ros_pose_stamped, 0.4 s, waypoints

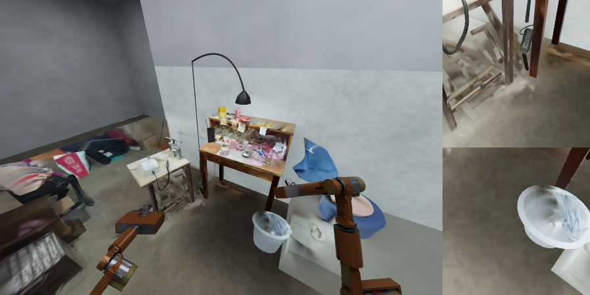R 539 -306 334, 61 9 -78, 15 -99 0, 84. L 505 323 265, 91 -3 -42, -3 -100 0, 84. Base. Camera 68 -2 875, 85 0 -52, 0 -100 0
right_pose: {position: {x: 0.5386, y: -0.3056, z: 0.3336}, orientation: {x: -0.942, y: -0.069, z: -0.328, w: 0.025}}
right_gripper: {position: 0.0840}
left_pose: {position: {x: 0.5048, y: 0.3231, z: 0.2648}, orientation: {x: 0.843, y: -0.012, z: 0.538, w: 0.011}}
left_gripper: {position: 0.0839}
base: {forward: 0.0000, left: 0.0000, turn_left: 0.000}

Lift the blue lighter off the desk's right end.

right_pose: {position: {x: 0.5385, y: -0.3055, z: 0.3337}, orientation: {x: -0.942, y: -0.069, z: -0.328, w: 0.025}}
left_pose: {position: {x: 0.5047, y: 0.3232, z: 0.2647}, orientation: {x: 0.843, y: -0.012, z: 0.538, w: 0.011}}
base: {forward: 0.0190, left: 0.0031, turn_left: -0.007}
